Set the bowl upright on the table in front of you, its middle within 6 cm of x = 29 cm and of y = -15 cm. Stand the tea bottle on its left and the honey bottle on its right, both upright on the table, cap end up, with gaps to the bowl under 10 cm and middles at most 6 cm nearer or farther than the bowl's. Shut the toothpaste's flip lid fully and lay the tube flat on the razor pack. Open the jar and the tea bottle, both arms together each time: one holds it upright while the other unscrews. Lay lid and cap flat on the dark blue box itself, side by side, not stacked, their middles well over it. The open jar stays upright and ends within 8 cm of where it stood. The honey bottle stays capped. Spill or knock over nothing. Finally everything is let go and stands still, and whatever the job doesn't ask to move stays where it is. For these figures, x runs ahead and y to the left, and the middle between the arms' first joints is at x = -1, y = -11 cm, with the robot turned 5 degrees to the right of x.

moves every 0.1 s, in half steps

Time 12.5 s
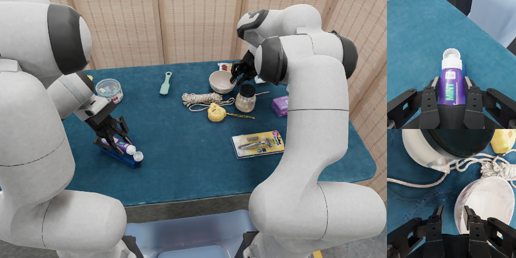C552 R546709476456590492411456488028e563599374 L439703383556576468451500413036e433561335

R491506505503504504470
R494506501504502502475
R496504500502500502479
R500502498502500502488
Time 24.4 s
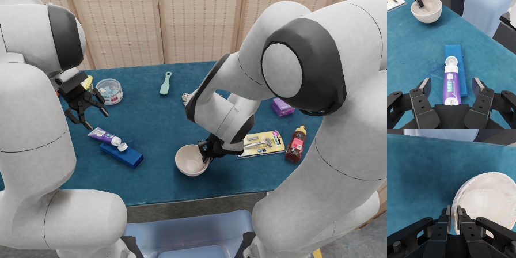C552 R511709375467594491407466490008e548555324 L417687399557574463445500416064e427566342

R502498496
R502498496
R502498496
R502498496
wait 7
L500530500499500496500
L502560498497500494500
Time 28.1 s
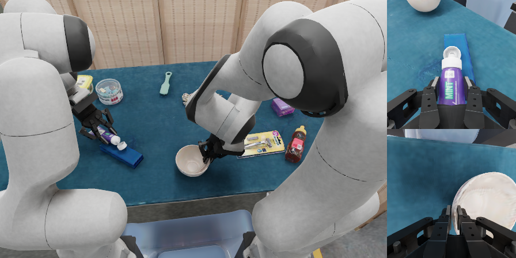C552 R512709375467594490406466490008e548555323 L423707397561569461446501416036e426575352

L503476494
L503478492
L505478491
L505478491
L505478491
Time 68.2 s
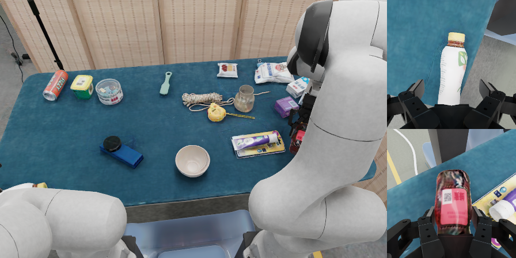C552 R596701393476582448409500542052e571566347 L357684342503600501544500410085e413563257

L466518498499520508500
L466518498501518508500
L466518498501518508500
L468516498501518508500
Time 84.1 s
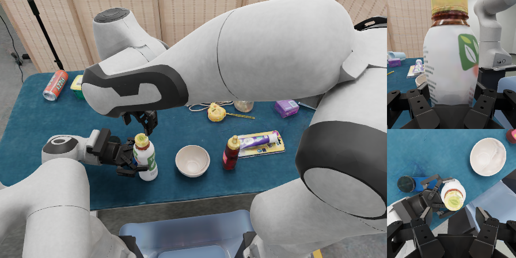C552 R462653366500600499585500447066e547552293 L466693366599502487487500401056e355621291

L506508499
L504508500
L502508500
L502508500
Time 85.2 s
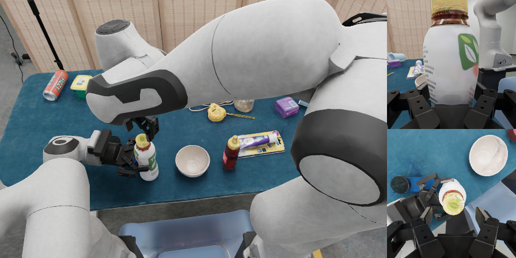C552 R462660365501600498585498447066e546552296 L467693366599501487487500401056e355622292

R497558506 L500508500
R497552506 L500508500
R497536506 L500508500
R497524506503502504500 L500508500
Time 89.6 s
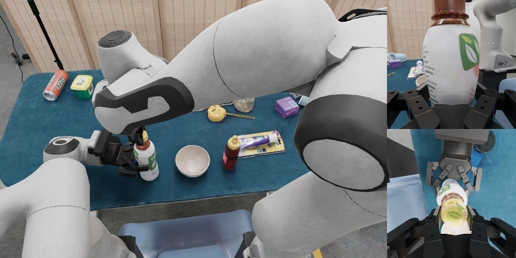C552 R462664368501600503500497600037e547551299 L467693366599500488488500401056e355622292

R497482496492496499490 L498508498
R499484494492496499490 L498508498
R501488492492496499490 L498508498
R499494492494498499490 L498508498
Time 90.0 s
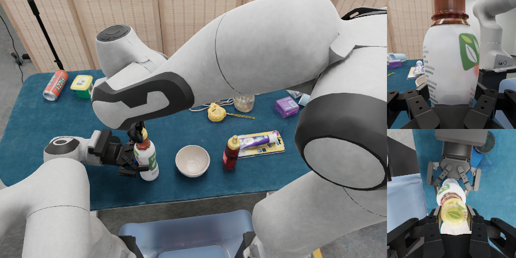C552 R462662369501600502499498600037e548551299 L467693366599500488488500401056e355622292

R497498492 L498508498
R497502494 L498508498
R499502496 L496508498
L496508498
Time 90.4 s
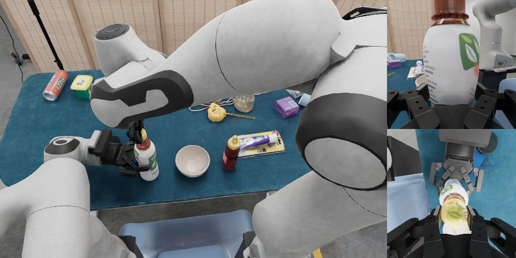C552 R462661367501600500498500600037e548551299 L467693366599500488488500401056e355622292

L496508498
L496508498
L498504502500500504530
L498500504500500504530
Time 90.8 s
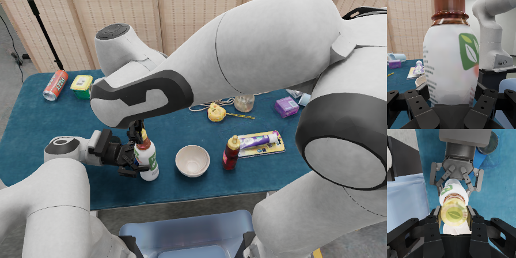C552 R462661367501600500499500600037e548551299 L467693366599500488488500401056e355622292

L498500504500500504530
L498498502500500504522
R496472503500504500490 L486494500500502502513
R493442507500506500490 L476492501
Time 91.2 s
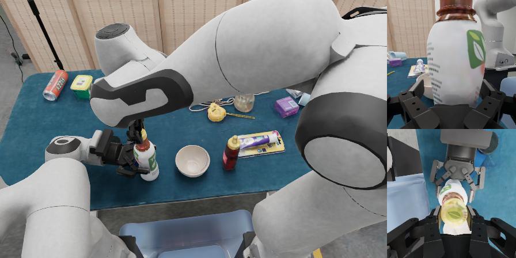C552 R462661368502600499499501600037e548551299 L468694367599501488488500401085e355622293

R489414509500510500490 L466492502
R491416509502510500490 L464490500
R475424519504516500490 L452486498
R460436531504520500490 L438484494
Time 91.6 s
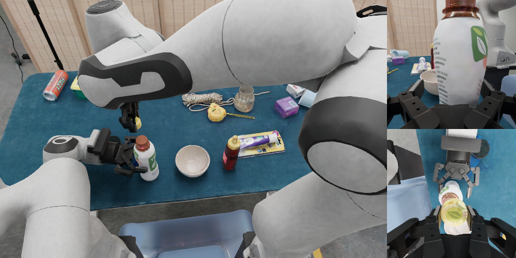C552 R459650369501600499501501600037e549551298 L465695369599502489489500401085e355622293

R447444542502522498490 L426480495
R441482551500522498490 L408478497
R437520557500522496490 L395474499
R434550558501522494490 L387472500
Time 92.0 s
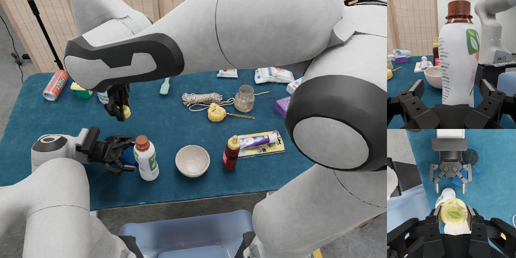C552 R451645375500600499512501599037e546552306 L454695370599502489489500401085e355620290

R450548544500518496490 L412474497
R455560537502518498490 L414472496
R464570532504518500490 L412470495
R468582528506520499490 L402468496
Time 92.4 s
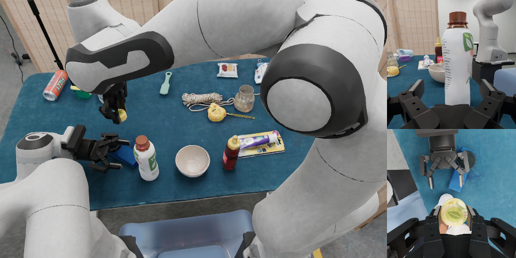C552 R447655379501600496520503598037e541555318 L443695372599502489489500401085e355619288

R473566521506516501490 L416470496
R474572515508516501490 L412468495
R476578513508518501490 L408464495
R478588511508518501490 L400462496
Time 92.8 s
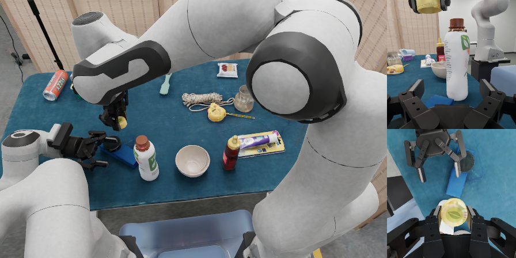C552 R445664381501600496526503596037e539557324 L433694373599502489489501401085e355618287

R485574508508516501490 L414464494
R489578509508516501490 L441468491
R491582511508518501490 L465468486496504500500
R489590511510518501490 L482470484494504497500
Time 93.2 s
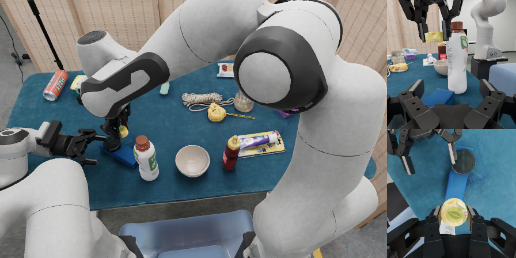C552 R443676381501600496533504594037e536561331 L424693375599503490490501401085e356618287

R489574509508514501490 L486470482494504497500
R489578507508516501490 L486470482494504497500
R489580509508518501490 L486470482494504497500
R489588511508518503490 L486474486
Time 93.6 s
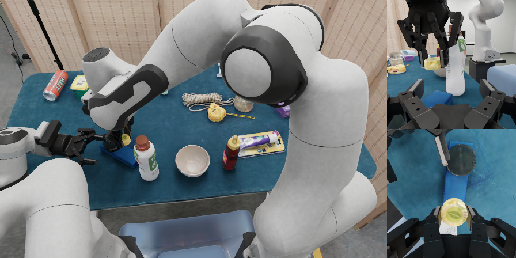C552 R443688382502600496540503592037e532565336 L424692374599502488488501401085e356618287

R489572507508514503490 L487482490
R487578506508514503490 L493490493
R487580506508512503490 L498496498
R487564506508510503490
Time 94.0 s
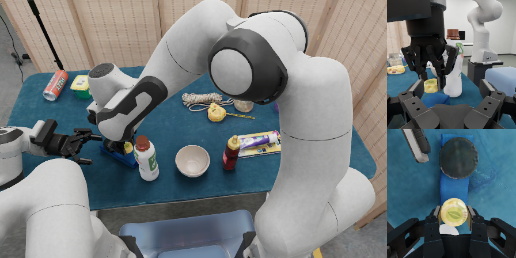C552 R443702382502600496546502589037e528570342 L422689372599502488488499401085e356616285

R487556504508506503490 L506500501
R485546506508504503490 L506500501
R485528508508504503490 L506502501
R483514508507504505490 L504502502
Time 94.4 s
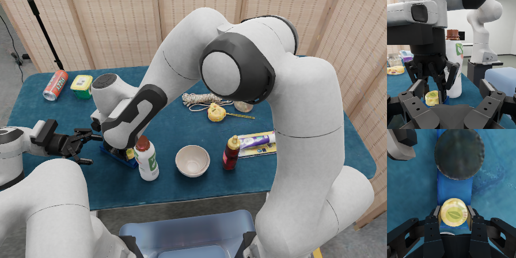C552 R444709382503600496547502588037e525574345 L422689372599502488488499401085e356616285

R483504510507504505490 L502502502
R483498510507502505490 L502502502
R483498510507502505490 L502502502
R485500508508502503490 L502502502
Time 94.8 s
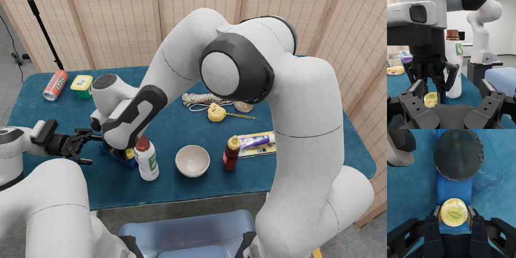C552 R443709382502600498548501588037e525574345 L422689372599502488488499401085e356616285

R487500506506502503525 L501502504
R492502503502502502525 L501502504
R496500501502500500525 L501502504
R500500502500500500518 L500502504
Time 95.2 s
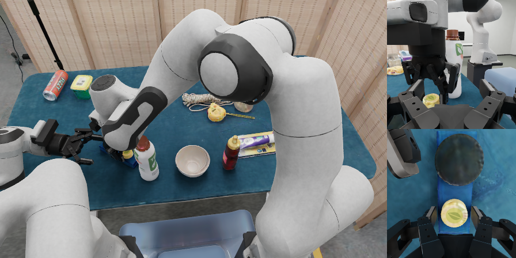C552 R441709383501600499549500587058e525574345 L423689372599501487487499401085e356616285

R502482502500500500509 L500502504
R502466500 L500502504
R502436498 L500502504
R507414495 L500502504
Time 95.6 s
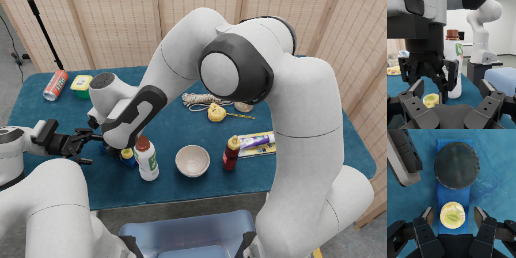C552 R440707384500600501549499587062e525573344 L423689372599502487487499401085e356616285

R511418491 L500502502
R516418488
R520428484494498497500
R520436482492496497500
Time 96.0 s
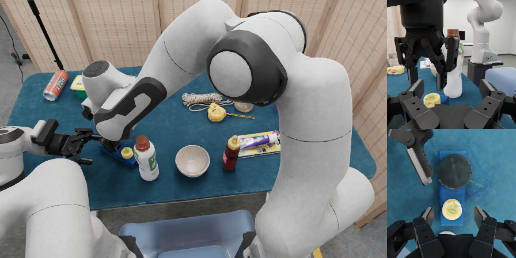C552 R439696385499600503550498587062e528569340 L423689372599502488488499401085e356616285

R522444483492496497500
R522452483493496495500
R522460483493496495500
R521464480492496497500
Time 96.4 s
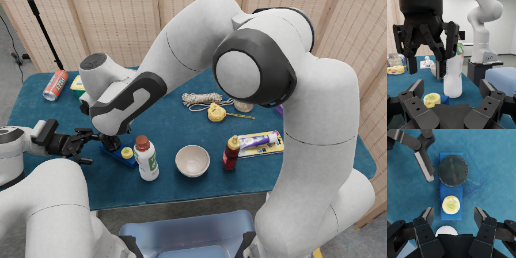C552 R439691385500600503550498587062e530567338 L423689372599502488488499401085e356616285

R518466482492496497500
R518466482492496497500
R520466482492496497500
R518470482492496497500
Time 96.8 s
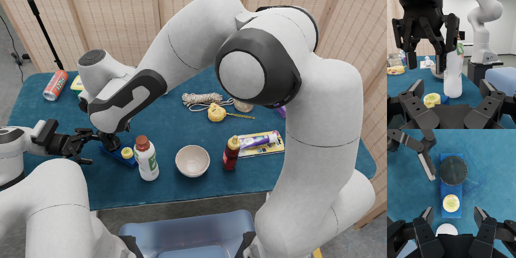C552 R439688385500600503550498586062e530566337 L423689372599502488488499401085e356616285

R518476482492496497500
R518482482492496497500
R518486482492496497500
R518486482490496497500
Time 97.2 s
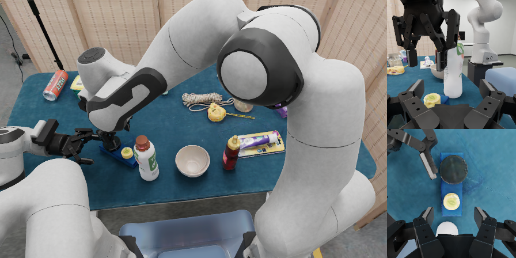C552 R440687384500600502550499587062e531565336 L423689372599502488488499401085e356616285

R516486486494496499500
R511490489
R509496493
R507500493
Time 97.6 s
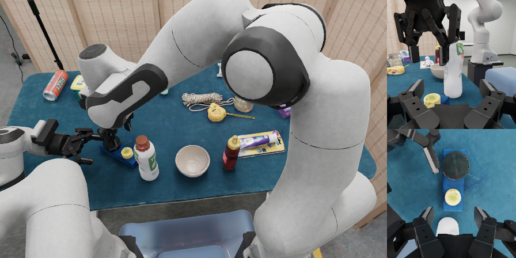C552 R441685383501600500549500587062e532564335 L423689372599502488488499401085e356616285

R504504497
hold
hold
R498500504
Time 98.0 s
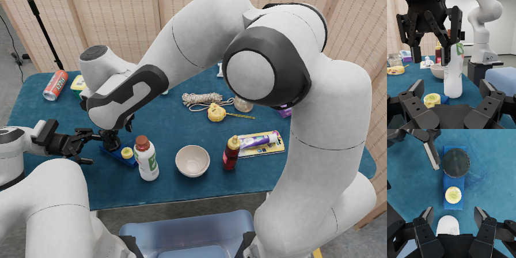C552 R442685383501600499548500587062e532564335 L423689372599502488488499401085e356616285

R496500503
R496500501
R496500501
R496500501
R496500501
R496500501
R496500501
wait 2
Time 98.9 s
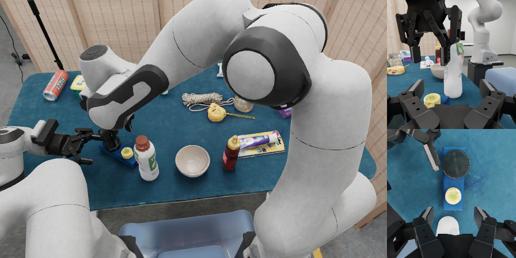C552 R442685383500600500548500587062e532564335 L423689372599502488488499401085e356616285

hold
hold
hold
hold
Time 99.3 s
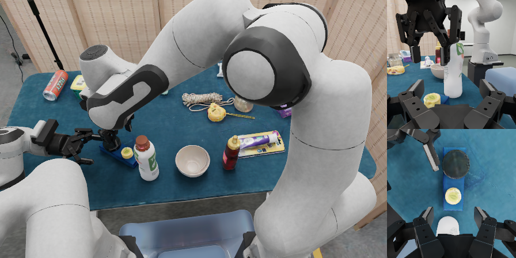C552 R442685383500600500548500587062e532564335 L423689372599502488488499401085e356616285

hold
hold
hold
hold
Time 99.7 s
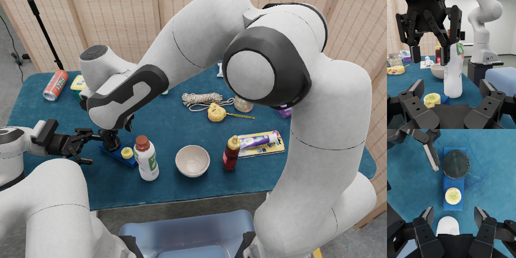C552 R442685383500600500548500587062e532564335 L423689372599502488488499401085e356616285

hold
hold
hold
